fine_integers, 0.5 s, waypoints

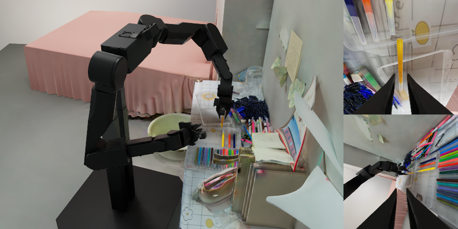R 431 -12 166, 40 91 -13, 31 -27 -91, 19. L 481 290 36, 0 0 -100, -99 -12 0, 25. Base. Camera 717 -1202 1067, -27 78 -56, 94 33 0
43112,-1229,16563,-17401,151,-6030,1916,48145,28955,3595,23503,-20823,33,2454,0,0,0

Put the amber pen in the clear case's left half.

43117,-1220,16577,-17390,134,-6037,1900,48090,28749,2423,23573,-20689,39,2594,0,0,-4
